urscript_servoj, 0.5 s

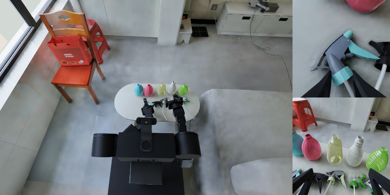R joints 1 9 0 -113 -10 10 40, 445 -199 212, 93 18 -30, 21 -97 7, 88. L joints 15 7 -43 77 15 57 -49, 438 -5 21, 58 4 -82, 23 -97 12, 33. Camera -168 -9 1261, 50 1 -86, 1 -100 -1
servoj([0.0126, 0.1645, 0.0040, -1.9761, -0.1731, 0.1659, 0.6901]) # right
rq_move(30) # right
servoj([0.2694, 0.1170, -0.7464, 1.3378, 0.2561, 0.9929, -0.8596]) # left
rq_move(172) # left

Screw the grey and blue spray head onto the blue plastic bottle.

servoj([-0.0749, 0.2994, 0.1227, -1.9019, -0.2737, 0.4189, 0.5801]) # right
rq_move(74) # right
servoj([0.2869, -0.2294, -0.8735, 1.6789, 0.3528, 0.5398, -0.7890]) # left
rq_move(217) # left
